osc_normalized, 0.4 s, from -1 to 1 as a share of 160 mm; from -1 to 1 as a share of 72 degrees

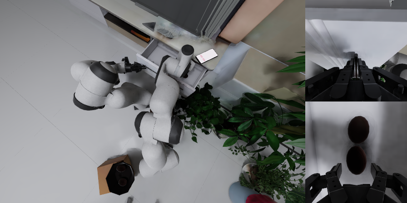R 423 367 77, 22 18 -96, -77 -57 -28, 58. L 127 475 101, 96 -26 -3, 3 2 100, 8. Camera 33 -1 825, 9 22 -97, 94 -33 1

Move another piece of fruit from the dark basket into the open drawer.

[-0.207, -0.173, 0.630, -0.015, 0.022, 0.027, -0.36, 0.000, 0.000, 0.000, 0.000, 0.000, 0.000, 1.00]
